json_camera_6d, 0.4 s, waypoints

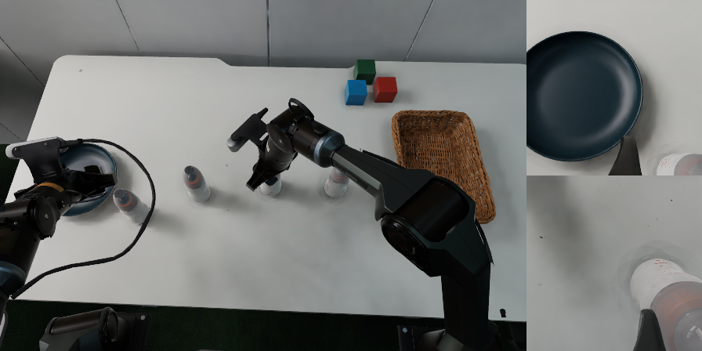R 17 -15 826, -13 29 95, 65 -70 30, 43. L -347 2 709, -11 -26 96, 98 -18 6, 61. Camera 858, -2 -41 -91
{"right": {"position": [0.017, -0.015, 0.826], "rotation": [-0.749, -0.656, 0.098, 0.650, -0.697, 0.303], "gripper": 0.043}, "left": {"position": [-0.347, 0.002, 0.709], "rotation": [-0.158, -0.947, -0.280, 0.981, -0.182, 0.064], "gripper": 0.061}}

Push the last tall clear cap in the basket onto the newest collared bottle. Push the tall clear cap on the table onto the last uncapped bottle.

{"right": {"position": [0.017, -0.016, 0.823], "rotation": [-0.753, -0.648, 0.112, 0.647, -0.698, 0.307], "gripper": 0.034}, "left": {"position": [-0.347, 0.002, 0.709], "rotation": [-0.157, -0.947, -0.280, 0.981, -0.182, 0.065], "gripper": 0.062}}
